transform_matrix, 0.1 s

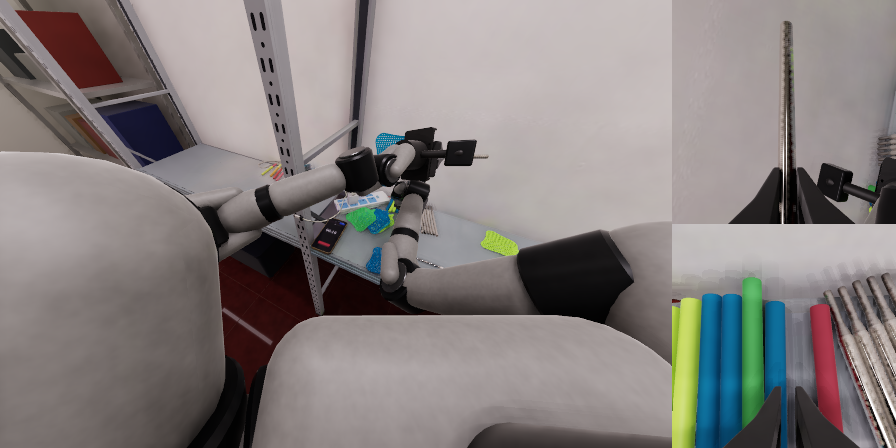R 639 -233 33, 56 -34 -75, -51 -86 1, 7. L 489 -180 320, 48 -83 -27, -48 1 -88, 8. Base. Camera 64 62 530, 70 1 -72, 0 -100 -1
right matrix: 0.650 -0.510 0.562 0.639 -0.377 -0.860 -0.344 -0.233 0.659 0.012 -0.752 0.033; gripper: 0.007
left matrix: -0.734 -0.479 0.482 0.489 -0.553 0.007 -0.833 -0.180 0.396 -0.878 -0.270 0.320; gripper: 0.008
base: 0.000 0.000 0.000

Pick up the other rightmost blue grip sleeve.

right matrix: 0.648 -0.510 0.565 0.642 -0.376 -0.860 -0.345 -0.232 0.662 0.011 -0.749 0.032; gripper: 0.006
left matrix: -0.732 -0.480 0.483 0.489 -0.554 0.008 -0.832 -0.180 0.396 -0.877 -0.271 0.320; gripper: 0.000
